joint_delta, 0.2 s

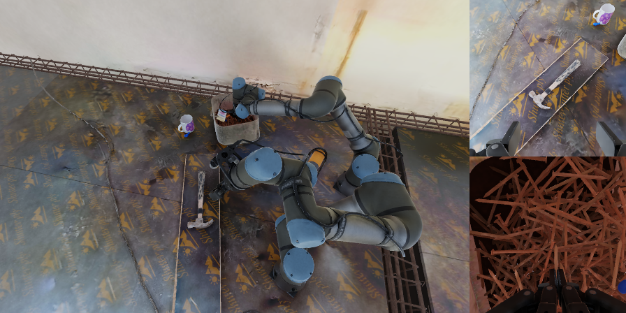R joints -75 -137 -65 -68 88 -122, 783 -243 53, 0 0 -100, 69 73 0, 4. L joints -45 -53 -100 -96 72 42, 352 346 496, 49 1 -87, -1 -100 -2, 88. Camera 52 618 1235, 38 -43 -82, -75 -66 0

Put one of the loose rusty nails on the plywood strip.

R500506505490500500496
